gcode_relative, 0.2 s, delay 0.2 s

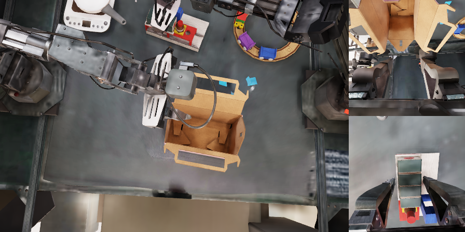R 213 81 85, 10 25 -96, 95 -32 2, 49. L -98 -10 279, -10 -71 -69, 99 -14 0, 49. Camera -259 20 928, 20 0 -98, 6 -100 1

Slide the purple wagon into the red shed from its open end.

T1 G91 G1 X-2.5 Y-6.1 Z23.6 A-0.3 B-0.1 C0.0 S49.7
T2 G91 G1 X0.0 Y0.0 Z0.0 A0.0 B0.0 C0.0 S49.8
